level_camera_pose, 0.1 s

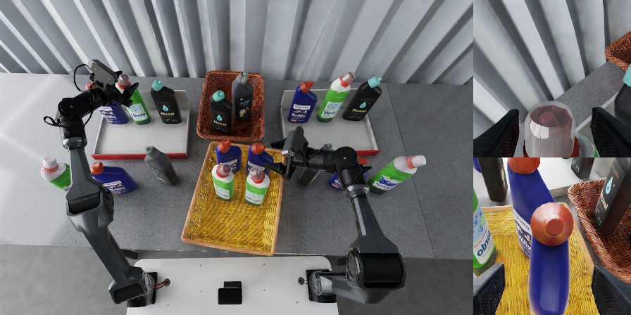R 111 733 364, -80 51 32, 37 -1 93, 67. L -355 679 608, 39 36 85, 80 33 -50, 57. Camera 926, 1 90 44, 100 -1 0
R528683341420551532537499593067 L411670402539536585580533450057

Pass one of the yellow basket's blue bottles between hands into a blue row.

L411669402539535585580533450057
